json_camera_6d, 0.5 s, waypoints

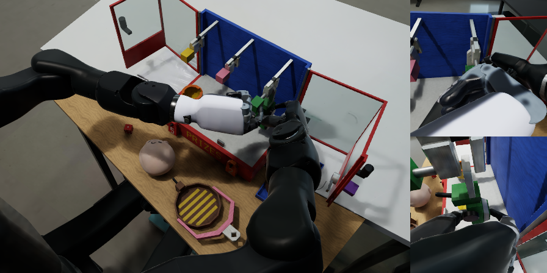R 149 -59 831, -61 -19 77, 73 -51 45, 32, tips -22 104 164, -24 156 181, -27 98 112, -47 103 114, -63 103 107. L 107 -66 733, 66 -20 72, 68 56 -47, 20, tips 48 112 157, 49 157 162, 42 111 102, 62 113 95, 78 117 89. Camera 821, 0 -54 -84
{"right": {"position": [0.149, -0.059, 0.831], "rotation": [-0.307, -0.837, -0.453, 0.728, -0.513, 0.455], "gripper": 0.032, "thumb": [-0.022, 0.104, 0.164], "index": [-0.024, 0.156, 0.181], "middle": [-0.027, 0.098, 0.112], "ring": [-0.047, 0.103, 0.114], "little": [-0.063, 0.103, 0.107]}, "left": {"position": [0.107, -0.066, 0.733], "rotation": [0.314, -0.800, -0.511, 0.681, 0.565, -0.465], "gripper": 0.020, "thumb": [0.048, 0.112, 0.157], "index": [0.049, 0.157, 0.162], "middle": [0.042, 0.111, 0.102], "ring": [0.062, 0.113, 0.095], "little": [0.078, 0.117, 0.089]}}

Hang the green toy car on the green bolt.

{"right": {"position": [0.150, -0.065, 0.824], "rotation": [-0.313, -0.832, -0.459, 0.733, -0.519, 0.441], "gripper": 0.000, "thumb": [-0.022, 0.103, 0.165], "index": [-0.024, 0.155, 0.181], "middle": [-0.027, 0.098, 0.112], "ring": [-0.047, 0.103, 0.114], "little": [-0.063, 0.103, 0.107]}, "left": {"position": [0.105, -0.065, 0.730], "rotation": [0.313, -0.800, -0.512, 0.681, 0.565, -0.466], "gripper": 0.010, "thumb": [0.048, 0.111, 0.157], "index": [0.049, 0.157, 0.162], "middle": [0.042, 0.111, 0.102], "ring": [0.062, 0.113, 0.095], "little": [0.078, 0.117, 0.089]}}
